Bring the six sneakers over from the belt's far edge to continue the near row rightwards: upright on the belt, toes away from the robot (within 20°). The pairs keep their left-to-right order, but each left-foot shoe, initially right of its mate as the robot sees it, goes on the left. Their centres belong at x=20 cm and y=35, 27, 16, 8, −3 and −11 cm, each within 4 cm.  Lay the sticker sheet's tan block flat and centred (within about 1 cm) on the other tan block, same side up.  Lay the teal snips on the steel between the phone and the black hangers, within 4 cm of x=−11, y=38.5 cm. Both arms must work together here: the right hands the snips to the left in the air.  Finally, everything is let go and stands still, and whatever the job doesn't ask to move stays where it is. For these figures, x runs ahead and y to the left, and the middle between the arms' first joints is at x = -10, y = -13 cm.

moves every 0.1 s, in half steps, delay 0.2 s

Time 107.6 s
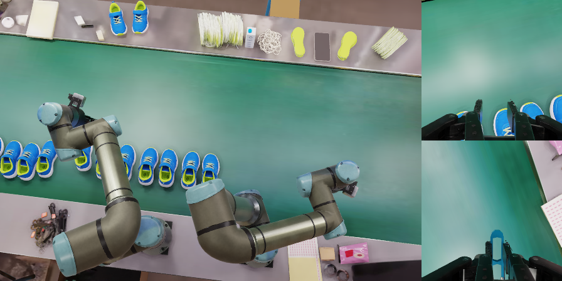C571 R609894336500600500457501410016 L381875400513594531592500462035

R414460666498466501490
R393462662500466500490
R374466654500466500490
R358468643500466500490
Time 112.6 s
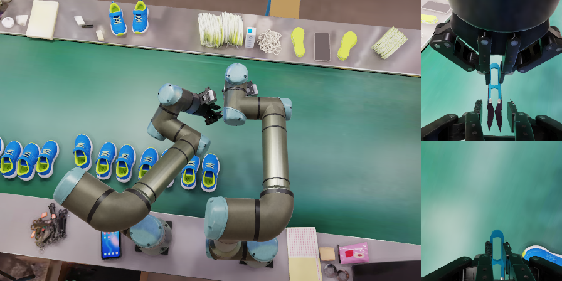C571 R523876407500600501521501402016 L509873405556582512521500402035

L503506500
L503508500
L503506500
L503508500
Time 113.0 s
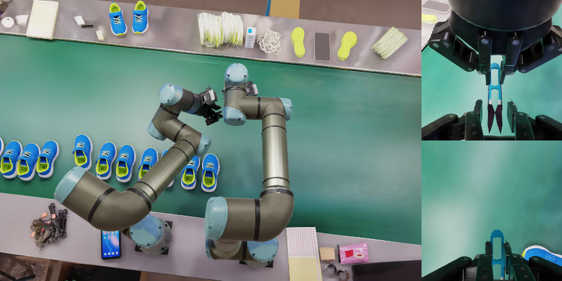C571 R523876407500600501521501402016 L510874405556582512521500402035

L503506500
L503508500
L503508500
L503506500498500501464
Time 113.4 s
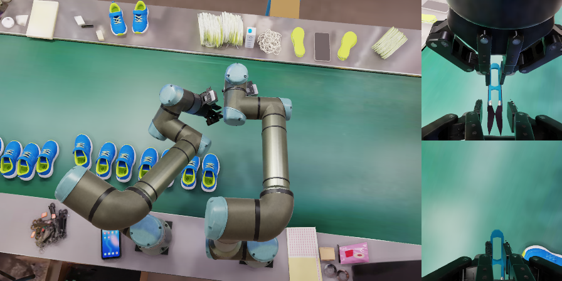C571 R523876407500600501521501402016 L510875405556582512521500402035

L503504500498500501464
L500502500500500500465
L500502500500500500480
L500500500500500500482
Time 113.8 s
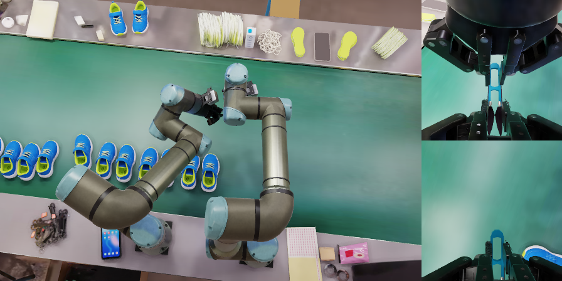C571 R523877407500600501521501402016 L511875405556582512521500402018

L500500500500500500482
L500500500500500500482
hold
hold
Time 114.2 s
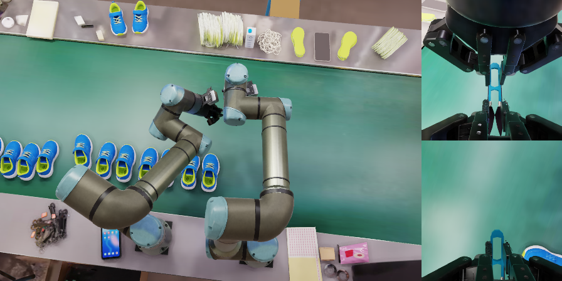C571 R523877407500600501521501402016 L511875405556582512521500402018

hold
R500500500500498500540
R500498500500498500540
R500498500500500500540
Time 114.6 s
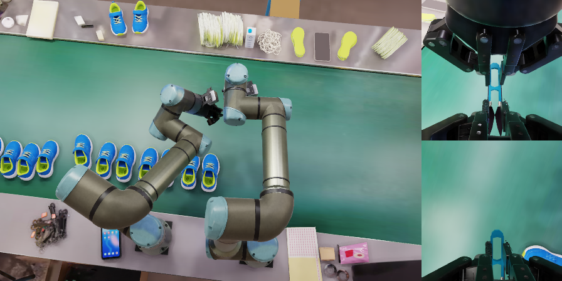C571 R523877407500600501521501402016 L511875405556582512521500402018

R500498500500500500540
R500486503500500500540
R500474503500500500533
R500466500500500500520
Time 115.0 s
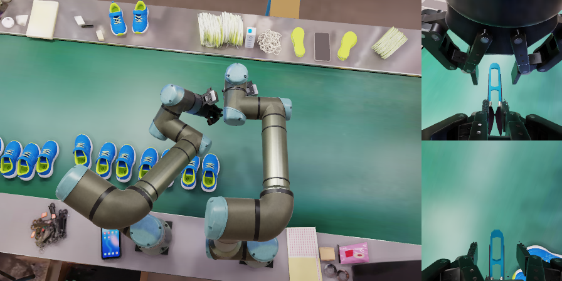C571 R523876407500600500521500402066 L511875405556582512521500402018

R500466500500500500507
R500464500
R500464500
R500464500
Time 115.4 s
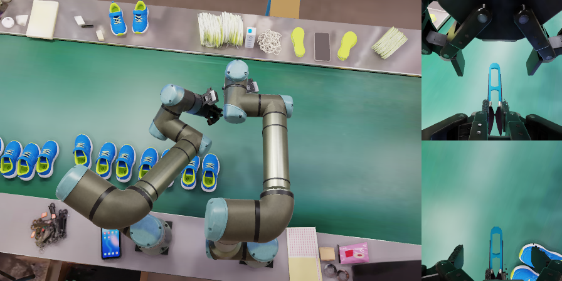C571 R523870408500600500521500402087 L511875405556582512521500402018

R500474500
R500486500
R500496500
hold
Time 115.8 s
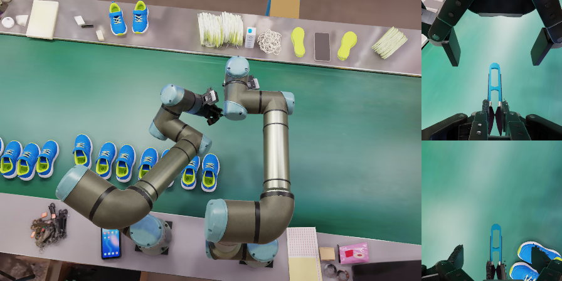C571 R523866407500600500521500402087 L511875405556582512521500402018

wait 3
L494500502
L479504509501498502490
L452510517501494502490
L423518525500490503490
L397522530500486503490
L375526532499484506490
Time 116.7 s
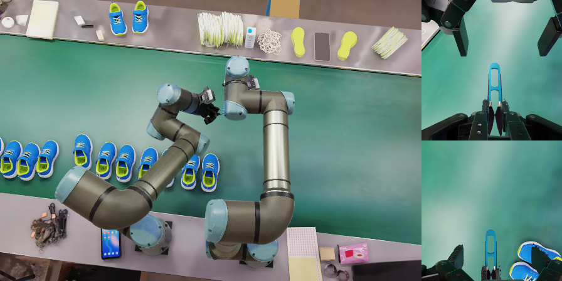C571 R523866408500600500521500402087 L504877408555582514524500403018

L353532529499482506490
L332534522499480506490
L313536511500478503490
L301540498498476504490
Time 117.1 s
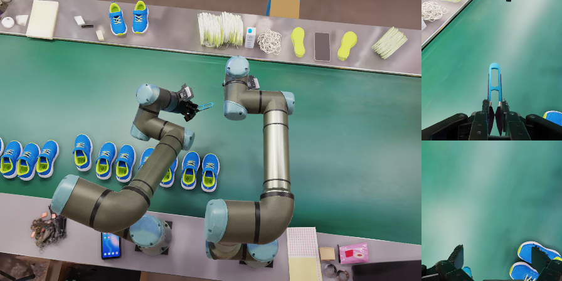C571 R523866408500600500521500402087 L478882413551584520535501406018

L288542482498474504490
L284544463498472504490
L282544442497470502490
L286544421497470502490
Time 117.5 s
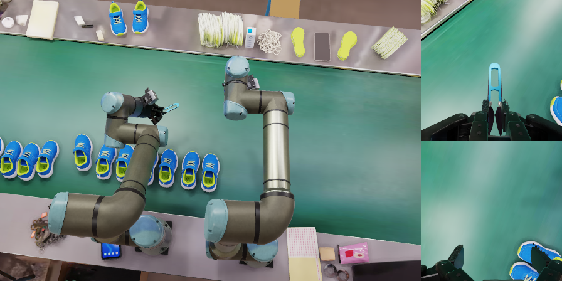C571 R523866408500600500521500402087 L441889411545585527549501413018

L291544401497468502490
L301544381498468501490
L317542363499466498490
L335542347499468498490
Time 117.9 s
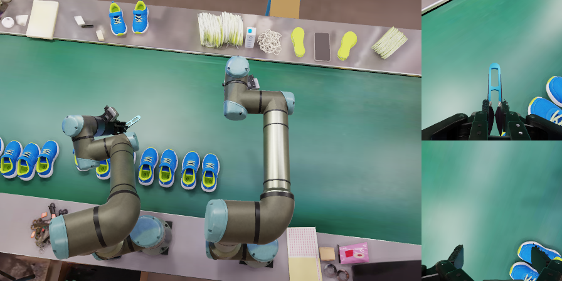C571 R523866408500600500521500402087 L402897395538586534566501425018

L357540335499466498490
L376540328499468498490
L399536325500466497490
L421536323503468498490
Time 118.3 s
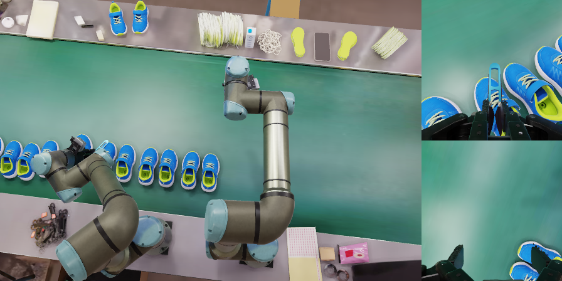C571 R523866408500600500521500402087 L374905366531586540580499440018

L443534326503468498490
L462530334503470498490
L478528345503470498490
L491526355504472499490
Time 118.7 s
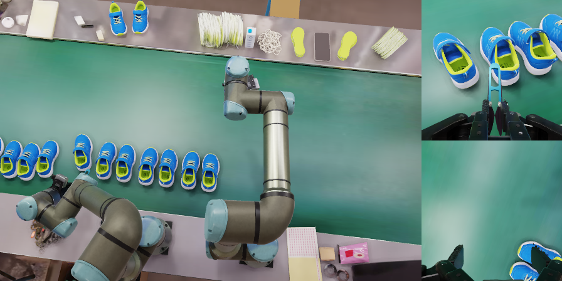C571 R523866408500600500521500402087 L362911335523585547591499458018

L504524368504474499490
L513520383504478499490
L517518398504478499490
L519514414504482499490
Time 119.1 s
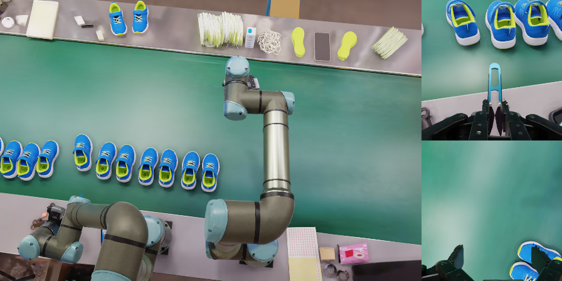C571 R523866408500600500521500402087 L361915310515584553596499474018

L522512430503484500490
L521510446503488500490
L518508461503490500490
L510504477503494500490
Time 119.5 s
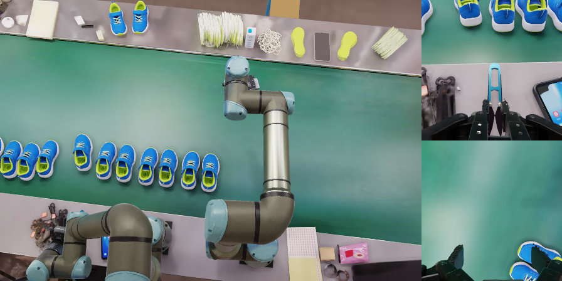C571 R523866408500600500521500402087 L365918296509582556599500484018

L505504491
L503502498
hold
hold
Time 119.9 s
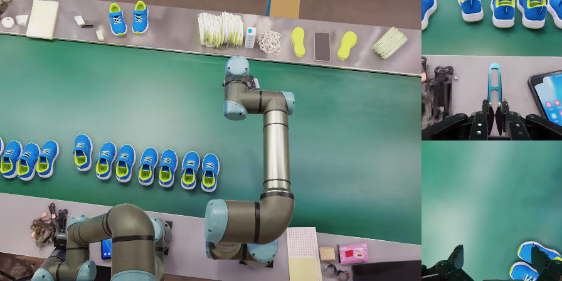C571 R523866408500600500521500402087 L366918293508582557599500487018

hold
L502512499
L502524499
L502534499
L503534500
L503532500
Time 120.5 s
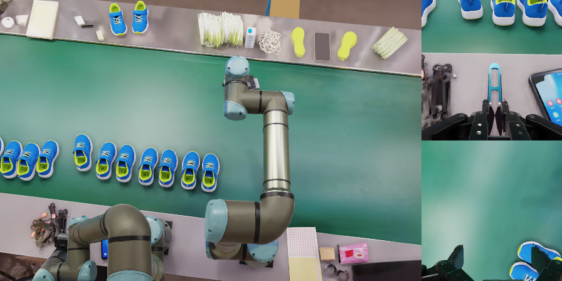C571 R523866408500600500521500402087 L366921293508582557599500486018

L503524500
L500516500
L500512500
L500512500
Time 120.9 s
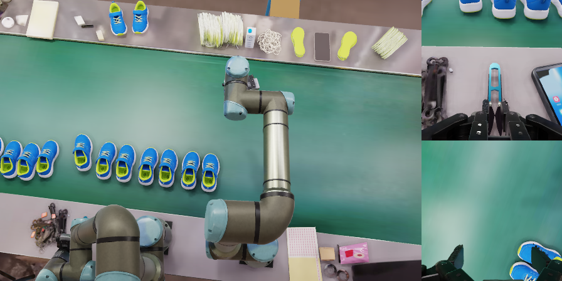C571 R523866408500600500521500402087 L366926293508582557599500486018

L503508500499500498516
L503502500499500498516
L503500500499500498516
L500500500500500500510
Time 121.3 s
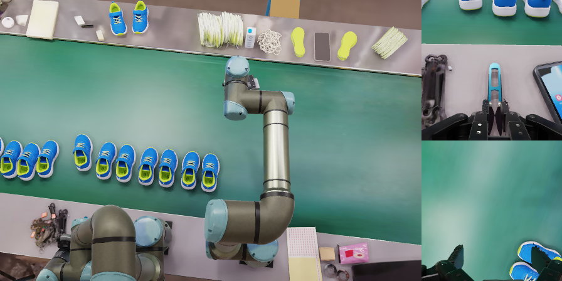C571 R523866408500600500521500402087 L366927293508582557599500486021

L500488500500500500506
L500476500500500500506
L500472500500500500506
L499472498498500501540
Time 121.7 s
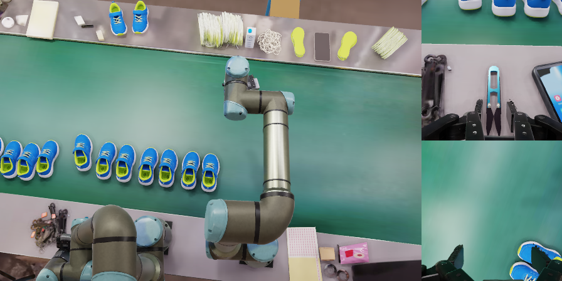C571 R523866408500600500521500402087 L366925293508582557599499486039

L500472500498500501540
L500466500500500500540
L498466501500500500535
L497466500500500500522
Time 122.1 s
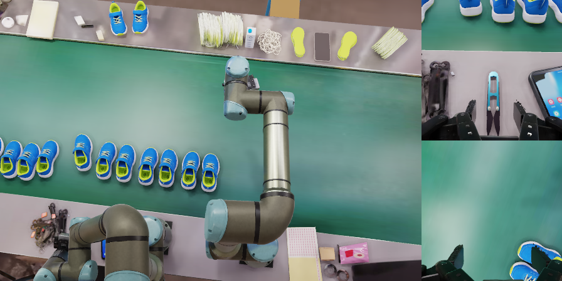C571 R523866408500600500521500402087 L366920293508582556599500486065

L500466500500500500509
L500466500
L500464500
L497474500
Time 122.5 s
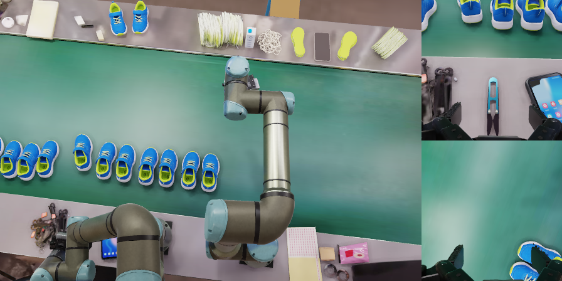C571 R523866408500600500521500402087 L366914293508582557599499486087

L500488500
hold
hold
hold
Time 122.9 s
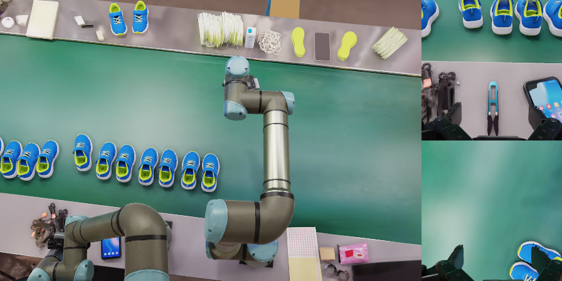C571 R523866408500600500521500402087 L366911293508582557599499486086

hold
hold
hold
hold
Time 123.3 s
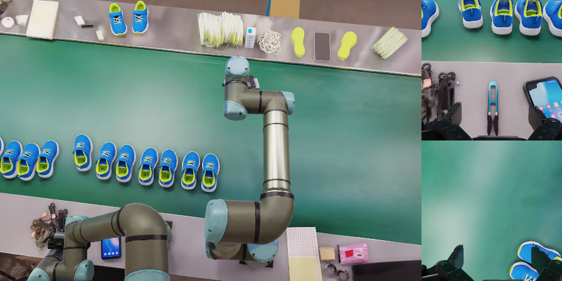C571 R523866408500600500521500402087 L366911293508582557599500486086

hold
hold
hold
hold
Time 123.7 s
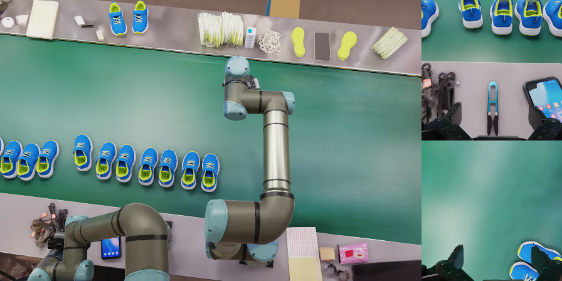C571 R523866408500600500521500402087 L366911293508582557599500486086

hold
hold
hold
hold
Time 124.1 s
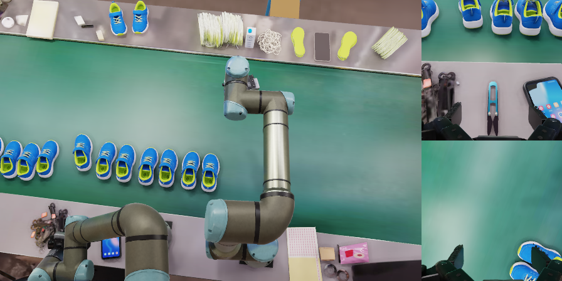C571 R523866408500600500521500402087 L366911293508582557599500486086

done
